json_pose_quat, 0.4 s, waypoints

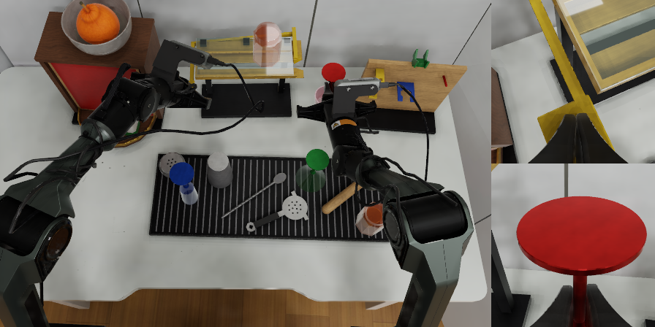R 537 -222 156, 93 6 -35, 7 -100 1, 7. L 508 90 206, 59 -25 -77, -39 -92 0, 0. Camera -2 -38 1001, 39 0 -92, 0 -100 0
{"right": {"position": [0.537, -0.222, 0.156], "rotation": [0.014, -0.822, -0.032, -0.568], "gripper": 0.007}, "left": {"position": [0.508, 0.090, 0.206], "rotation": [0.068, 0.921, -0.188, 0.335], "gripper": 0.000}}

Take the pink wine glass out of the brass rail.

{"right": {"position": [0.493, -0.252, 0.181], "rotation": [0.021, -0.807, -0.059, -0.587], "gripper": 0.000}, "left": {"position": [0.508, 0.090, 0.219], "rotation": [0.066, 0.921, -0.188, 0.335]}}
